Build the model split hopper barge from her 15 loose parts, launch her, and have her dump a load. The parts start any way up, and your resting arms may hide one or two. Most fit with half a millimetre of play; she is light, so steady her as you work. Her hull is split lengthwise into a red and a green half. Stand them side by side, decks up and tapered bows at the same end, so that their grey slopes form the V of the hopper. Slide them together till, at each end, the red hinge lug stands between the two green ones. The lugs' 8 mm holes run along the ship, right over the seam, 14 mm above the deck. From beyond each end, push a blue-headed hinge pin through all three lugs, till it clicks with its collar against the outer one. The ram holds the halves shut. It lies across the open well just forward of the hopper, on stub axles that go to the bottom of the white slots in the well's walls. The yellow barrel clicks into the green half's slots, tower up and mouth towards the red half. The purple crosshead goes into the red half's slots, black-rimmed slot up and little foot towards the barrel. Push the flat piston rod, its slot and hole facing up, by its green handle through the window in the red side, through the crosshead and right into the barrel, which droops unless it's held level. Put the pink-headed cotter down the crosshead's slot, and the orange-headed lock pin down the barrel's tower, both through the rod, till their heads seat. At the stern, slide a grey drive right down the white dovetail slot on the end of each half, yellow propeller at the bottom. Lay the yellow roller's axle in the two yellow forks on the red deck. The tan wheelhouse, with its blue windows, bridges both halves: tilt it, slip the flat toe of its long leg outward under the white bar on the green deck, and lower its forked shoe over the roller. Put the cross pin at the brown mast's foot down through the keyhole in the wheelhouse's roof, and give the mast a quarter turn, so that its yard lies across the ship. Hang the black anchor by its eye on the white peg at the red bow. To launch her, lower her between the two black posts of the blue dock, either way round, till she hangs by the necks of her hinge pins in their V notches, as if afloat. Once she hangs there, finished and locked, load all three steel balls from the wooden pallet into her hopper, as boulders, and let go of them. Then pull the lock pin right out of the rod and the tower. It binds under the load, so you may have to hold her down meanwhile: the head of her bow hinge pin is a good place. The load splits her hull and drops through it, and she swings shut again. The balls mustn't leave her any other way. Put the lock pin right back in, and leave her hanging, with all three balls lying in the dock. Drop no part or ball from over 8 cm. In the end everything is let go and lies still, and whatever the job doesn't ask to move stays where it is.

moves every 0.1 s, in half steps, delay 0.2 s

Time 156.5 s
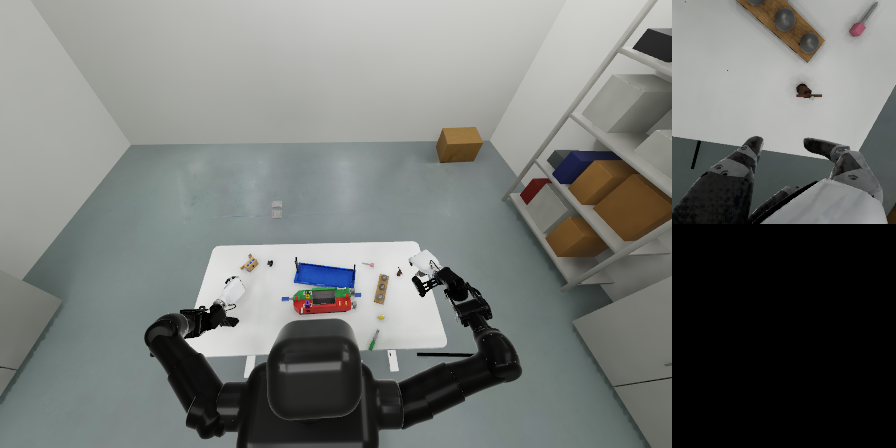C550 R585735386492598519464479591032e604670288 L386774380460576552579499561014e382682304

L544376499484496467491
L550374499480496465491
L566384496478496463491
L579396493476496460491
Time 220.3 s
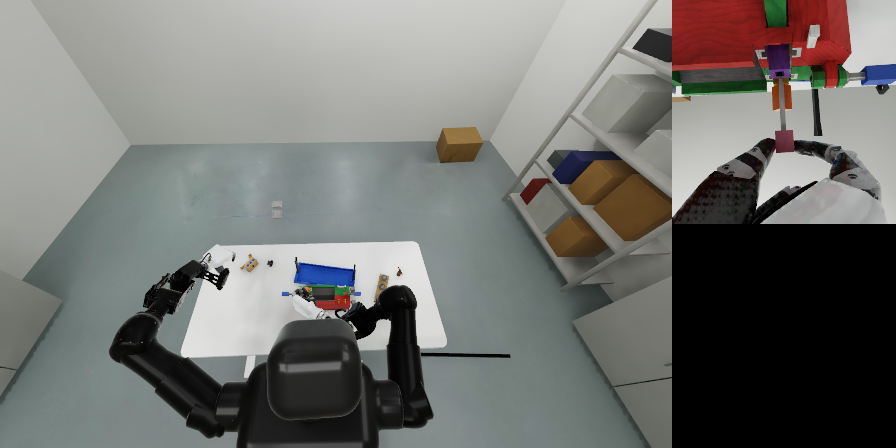C550 R472748363498553584400496500013e550681330 L392734389510598519538478590031e378665294

R506512502
R506512500
R506512498
R506512498
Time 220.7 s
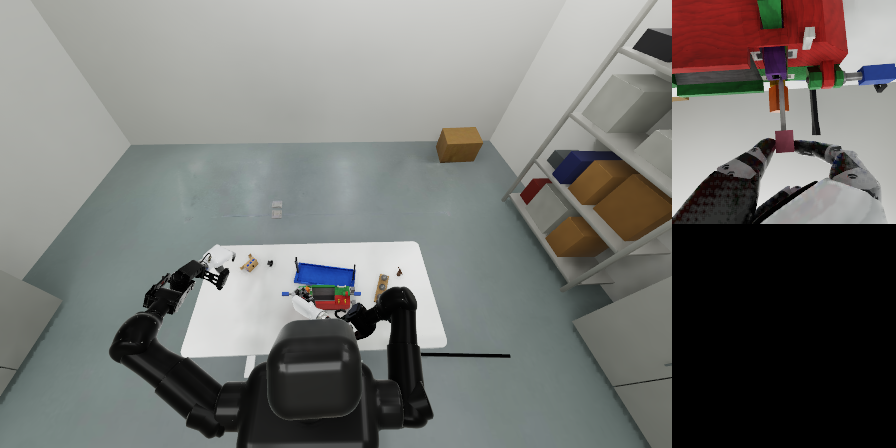C550 R471748364497552585400495500013e552683330 L392734389510598519538478590031e378665294

R506512498
R506512498
R506512498
R506512498
R506512498
R506512498
R506512498
R506512498
R506512498
R506512498488500497492
R506512498482500497492
R508512500476502497492
R506512498472502496492
R506510496470500496492
R506510496470498496492
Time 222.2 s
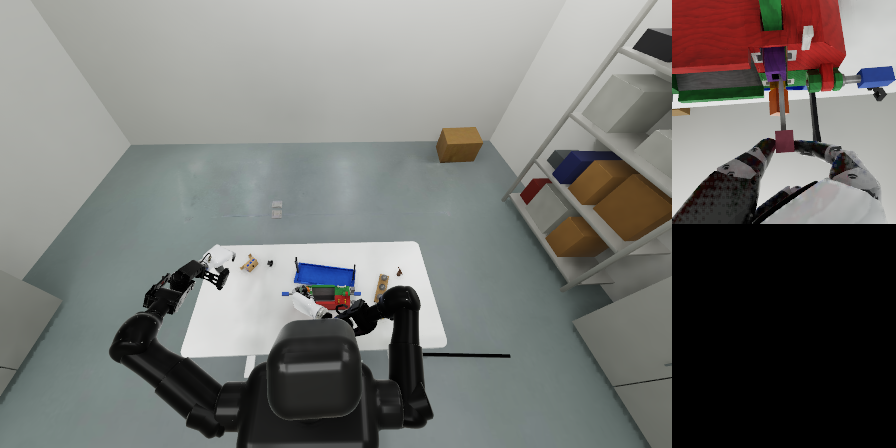C550 R472748364497560580400495500013e553681329 L392734389510598519538478590031e378665294

R508510496472500496492
R508510498472500496492
R508512498470500496492e500472494
R508510496470500496492e498474494
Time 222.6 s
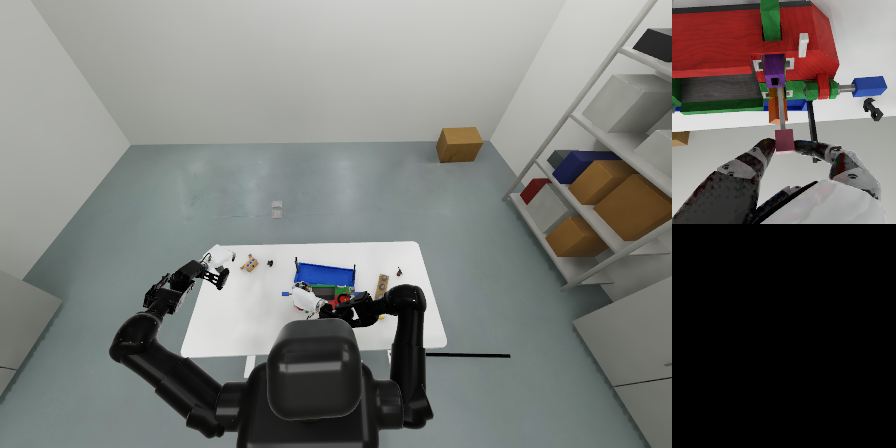C550 R471748364496575566400495500013e556676328 L392734389510598519538478590031e378665294

R508510494472500496492
R508510496472500496492
R504506500474500498492
R502498504476502501492
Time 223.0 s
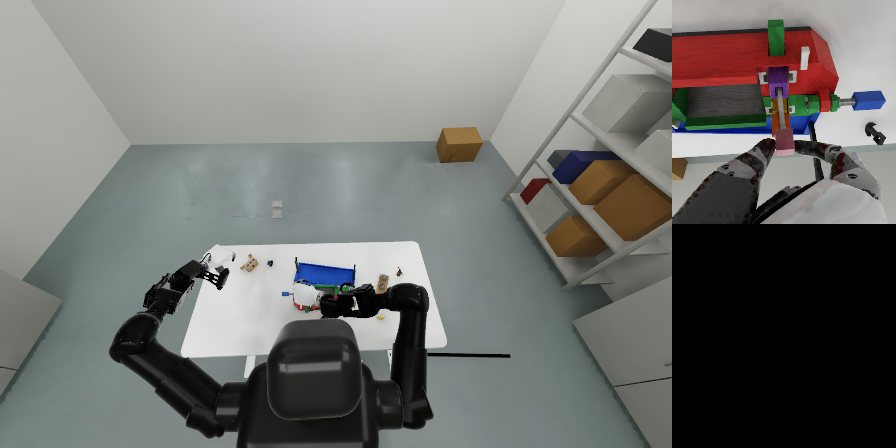C550 R472750363496587549400496500013e557672327 L392734389510598519538478590031e378665294

R500498502476500501492
R500496502478500501492
R498496504480502501492
R498498502480500501492
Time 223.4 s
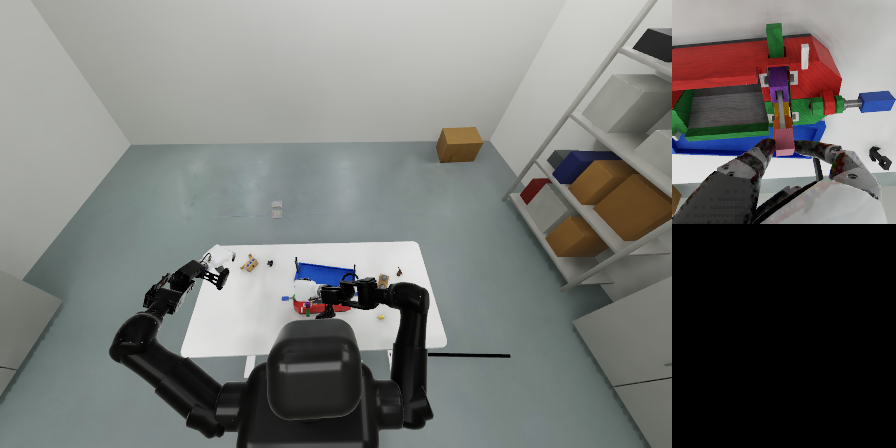C550 R473750363497594533400497500013e558672327 L392734389510598519538478590031e378665294

R496500500488500501492
hold
hold
hold
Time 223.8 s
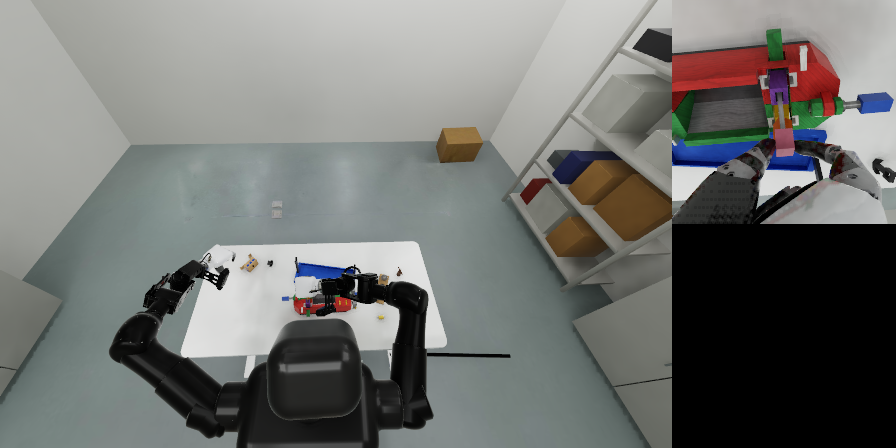C550 R473750363497597524400497500013e557673328 L392734389510598519538478590031e378665294

hold
hold
hold
hold
hold
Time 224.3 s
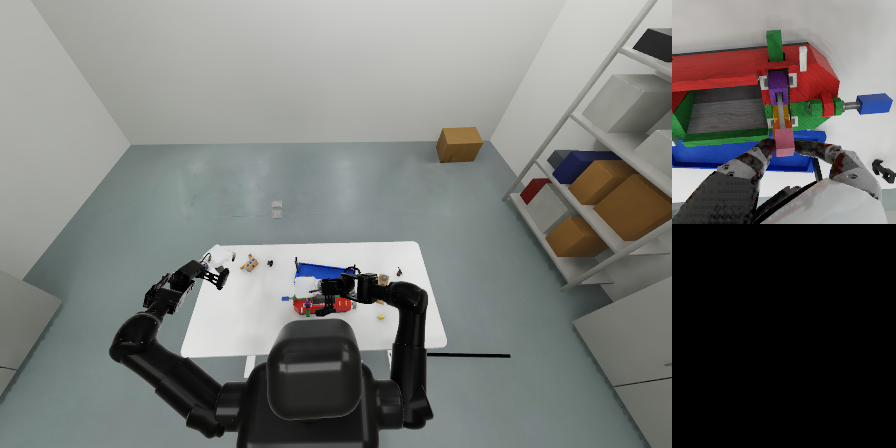C550 R472750363497597523400496500013e557673328 L392734389510598519538478590031e378665294

hold
R500498498506498500492
R502498496510498501492
R504500494512498503492
R504498494512498503492
R506500494512496501492
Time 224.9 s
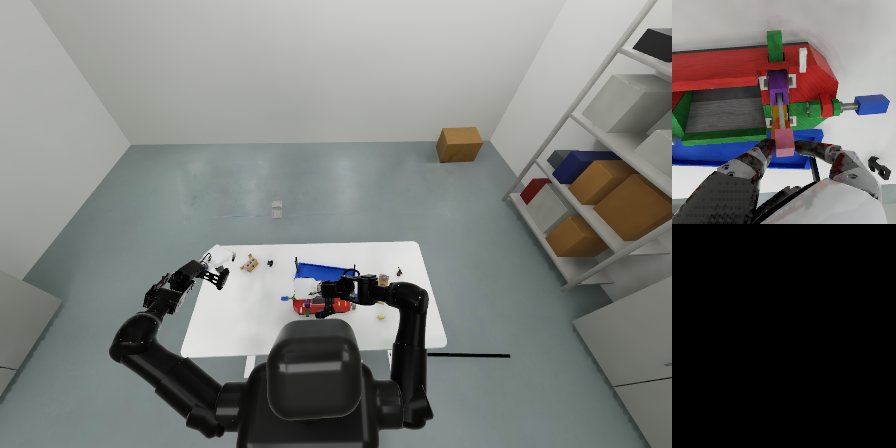C550 R472750362495596527400495499013e557673327 L392734389510598519538478590031e378665294

R506502494514496501492
R506500494514498501492
R504500492512498501492
R506502494512496501492
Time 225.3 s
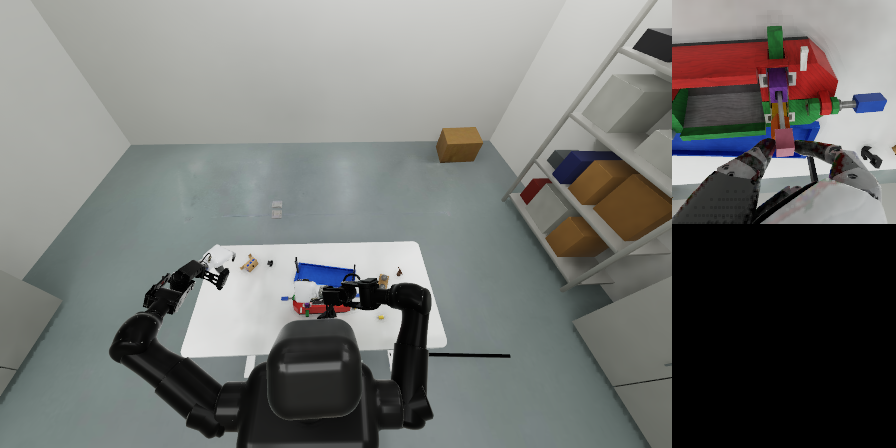C550 R472750361493593536400494497013e559672327 L392734389510598519538478590031e378665294

R506502494512496501492
R506502494512498503492
R506504492512498503492
R506506492512498501492
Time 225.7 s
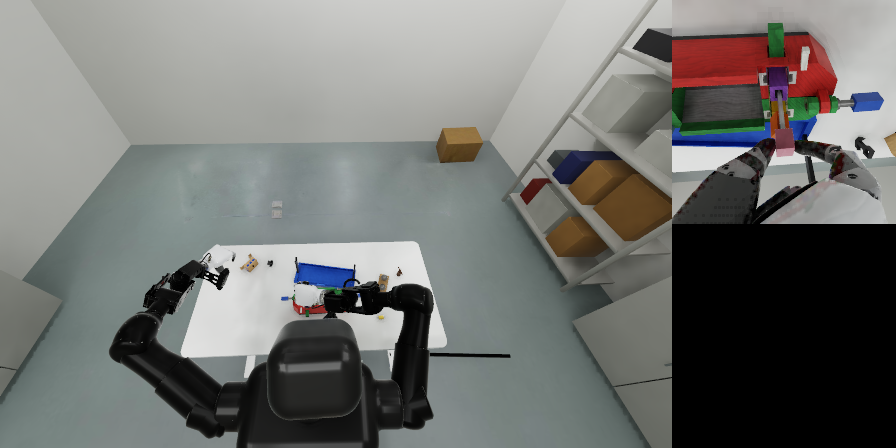C550 R472749360490589544401492494013e560672327 L392734389510598519538478590031e378665294

R506504492512496501492
R504508494510498501492
R506512496e486490501
R504518496e482488501
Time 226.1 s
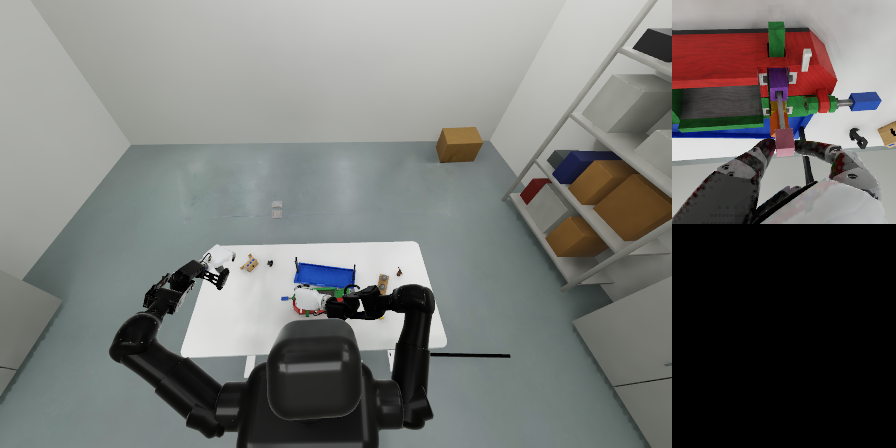C550 R473749359488585551401491491013e561673327 L392734389510598519538478590032e378665294

R498512498
R500516498
R502518500
R502512500e488496501
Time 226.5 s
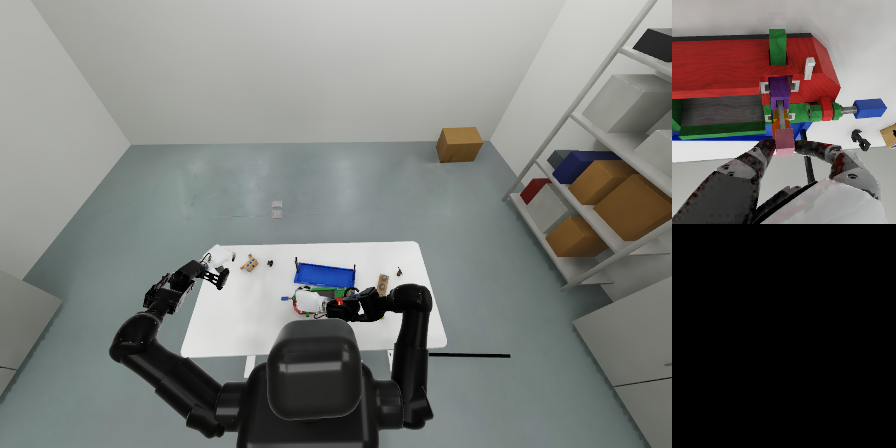C550 R473752359488584553401491491013e559672327 L392734389510598519538478590032e378665294

R502506500e490492499
hold
hold
hold
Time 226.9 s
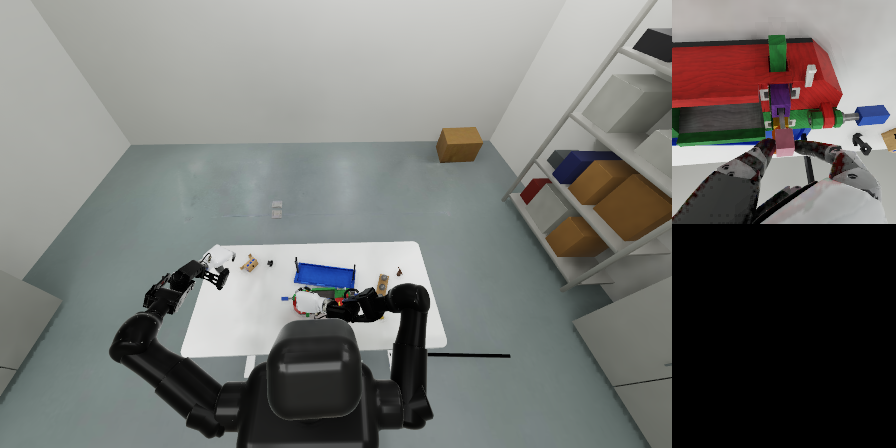C550 R473754359488584552401491491013e558672327 L392734389510598519538478590032e378665294

R502508500
R502516500
R500520500
R500522500
R500522500e482504503
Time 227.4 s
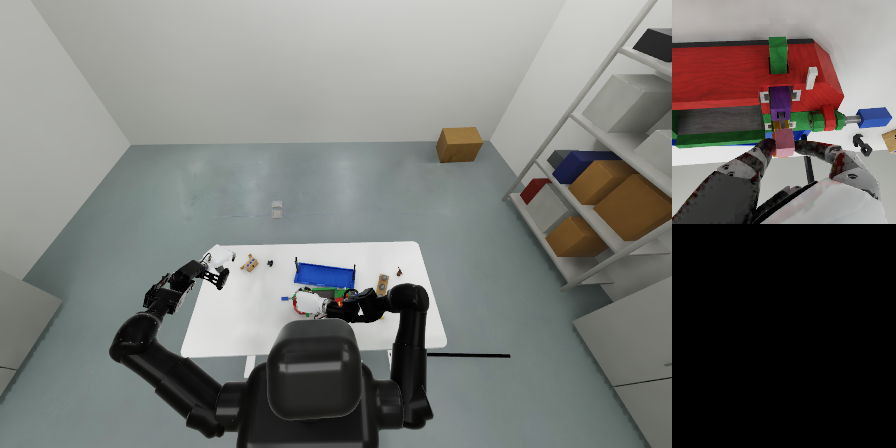C550 R473756359488584553401491491013e557673328 L392734389510598519538478590032e378665294

R502522500e482502503
R498510500
hold
hold
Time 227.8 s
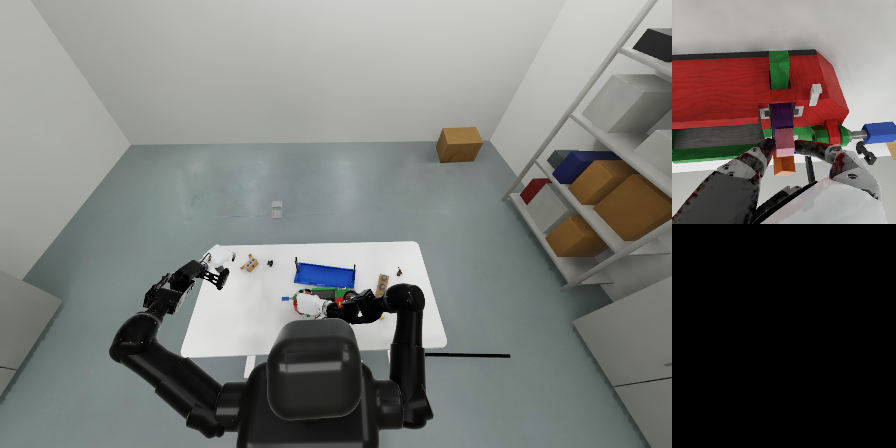C550 R473760359488584552401492491013e555674328 L392734389510598519538478590032e378665294

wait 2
R500500500502498500527
R500500500502498500527
R502502500500500500517
R502502500500500500505
